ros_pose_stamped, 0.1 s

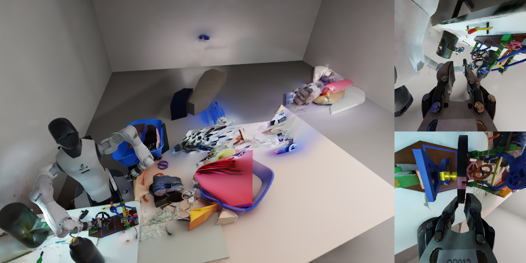R 529 -15 195, -15 67 -73, 14 74 65, 13. L 270 278 234, 5 -89 -45, 86 27 -43, 22. Camera 1532 217 1658, -66 42 -62, 53 85 0
right_pose: {position: {x: 0.5289, y: -0.0149, z: 0.1948}, orientation: {x: -0.039, y: -0.929, z: -0.356, w: 0.095}}
right_gripper: {position: 0.0134}
left_pose: {position: {x: 0.2700, y: 0.2783, z: 0.2337}, orientation: {x: 0.410, y: 0.747, z: -0.443, w: 0.277}}
left_gripper: {position: 0.0219}

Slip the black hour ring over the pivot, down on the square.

right_pose: {position: {x: 0.5288, y: -0.0198, z: 0.1937}, orientation: {x: -0.040, y: -0.929, z: -0.355, w: 0.093}}
right_gripper: {position: 0.0000}
left_pose: {position: {x: 0.2700, y: 0.2783, z: 0.2337}, orientation: {x: 0.410, y: 0.748, z: -0.442, w: 0.277}}
left_gripper: {position: 0.0226}
